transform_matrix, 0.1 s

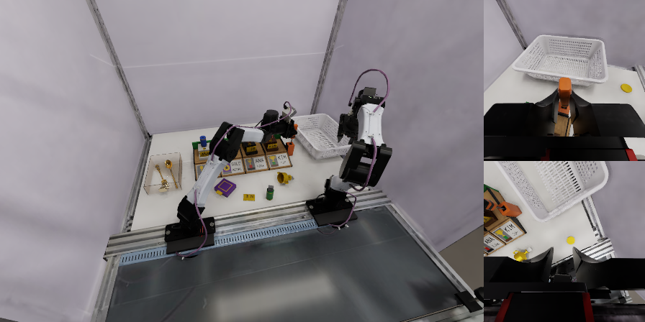R 179 -416 228, 50 -26 -82, -46 -89 0, 44. L 382 -271 163, 25 -96 -11, -97 -25 1, 20. Camera -432 176 756, 72 -14 -68, -19 -98 0
right matrix: 0.730 -0.465 0.502 0.179 -0.384 -0.886 -0.261 -0.416 0.566 -0.002 -0.824 0.228; gripper: 0.044
left matrix: 0.036 -0.968 0.250 0.382 -0.103 -0.253 -0.962 -0.271 0.994 0.009 -0.109 0.163; gripper: 0.020

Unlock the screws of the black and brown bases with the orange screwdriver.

right matrix: 0.730 -0.464 0.502 0.179 -0.384 -0.886 -0.261 -0.415 0.566 -0.002 -0.825 0.228
left matrix: 0.007 -0.968 0.250 0.378 -0.052 -0.250 -0.967 -0.269 0.999 -0.006 -0.052 0.203; gripper: 0.000
